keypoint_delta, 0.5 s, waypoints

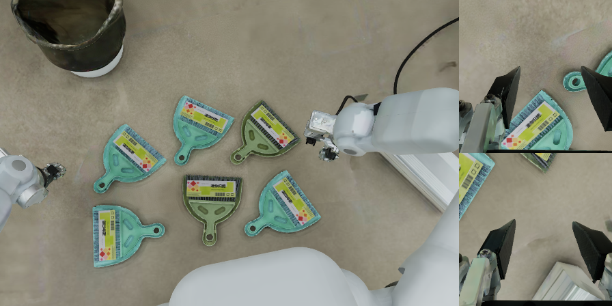R 240 1284 361, -4 98 21, 33 -18 93, 55. L -446 1324 267, -6 98 18, 68 -8 72, 55. Camera 1473, 0 97 25, 100 0 0

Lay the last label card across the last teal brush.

R500500500499501496502499504 L434475453508495511502502505
